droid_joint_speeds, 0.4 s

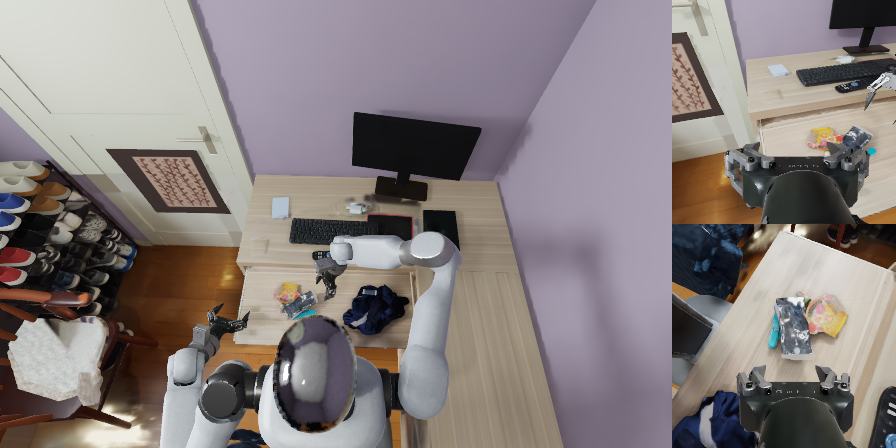R joints 29 77 -98 85 51 -16 -41, 411 52 94, -16 32 -93, 90 44 0, 77. L joints 128 -72 -75 -137 -28 31 30, 305 346 202, 80 -20 -57, -25 -97 -2, 102. Camera -100 -45 1422, 53 3 -85, 2 -100 -2

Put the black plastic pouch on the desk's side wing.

[-0.10, 0.16, 0.11, -0.16, -0.12, 0.01, -0.13, 0.23, 0.00, 0.00, 0.00, 0.00, 0.00, 0.00, 0.00, 0.00]
